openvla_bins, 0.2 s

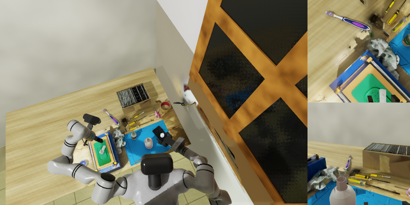R 55 237 1256, -68 -33 65, 66 -66 35, 64. L -350 238 1140, 3 37 93, 94 30 -15, 38. Camera 1334, -1 -48 -88

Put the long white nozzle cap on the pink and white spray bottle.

109 159 119 132 113 111 255 129 148 125 87 120 137 151
